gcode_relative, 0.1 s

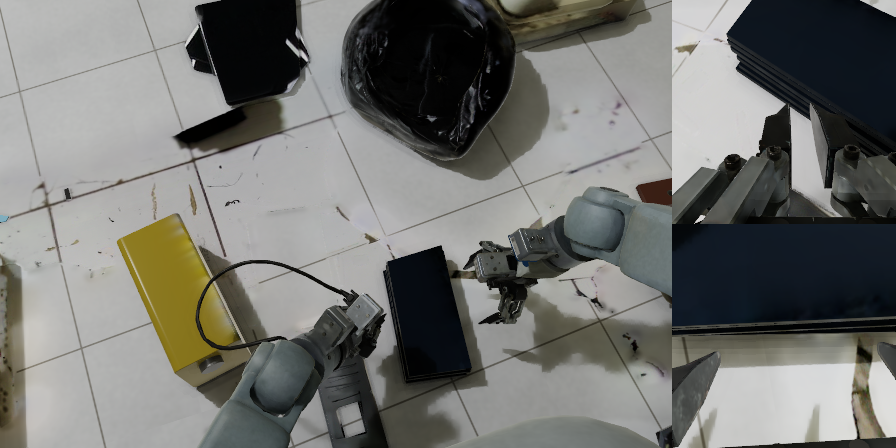R 366 -312 85, 6 45 -89, 99 -13 0, 100. L 384 -148 92, 32 -63 -70, -89 -46 1, 13. Camera 102 23 1195, 39 -12 -91, -31 -95 0

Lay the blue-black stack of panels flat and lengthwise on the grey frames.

T1 G91 G1 X0.3 Y2.4 Z-13.9 A0.0 B0.0 C0.0 S101.3
T2 G91 G1 X0.6 Y-1.1 Z-12.1 A0.0 B0.0 C0.0 S11.8
